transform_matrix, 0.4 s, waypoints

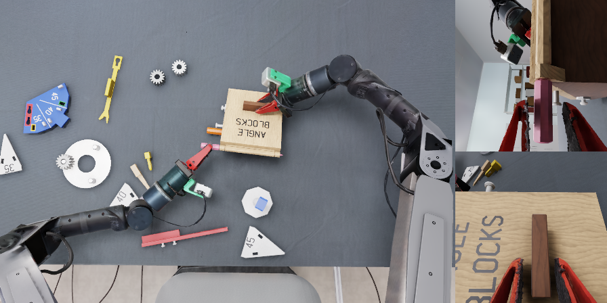R 500 -84 88, -19 80 -57, 88 -12 -46, 23. L 387 60 112, 67 -74 0, 0 0 -100, 28. Camera 279 0 995, 11 1 -99, -2 -100 -1
right matrix: 0.433 0.882 -0.188 0.500 0.590 -0.119 0.799 -0.084 0.682 -0.457 -0.572 0.088; gripper: 0.023
left matrix: -0.745 -0.001 0.667 0.387 -0.667 -0.004 -0.745 0.060 0.003 -1.000 0.002 0.112; gripper: 0.028

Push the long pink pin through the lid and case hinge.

left matrix: -0.745 0.004 0.667 0.391 -0.667 0.000 -0.745 0.058 -0.003 -1.000 0.002 0.114; gripper: 0.000
